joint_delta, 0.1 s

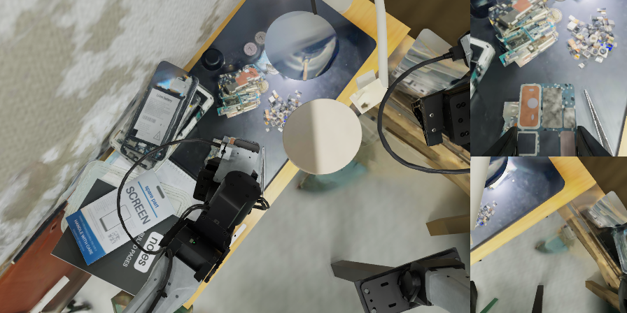R joints -13 77 98 -83 -6 -12, 278 -359 311, 48 -1 -87, 0 -100 1, 98. L joints -55 105 65 -6 -17 -11, 318 -52 103, 63 -38 -68, -57 -82 -6, 41. Camera 178 -8 960, 17 -6 -98, -31 -95 0

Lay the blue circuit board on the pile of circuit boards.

L570529626454638620489
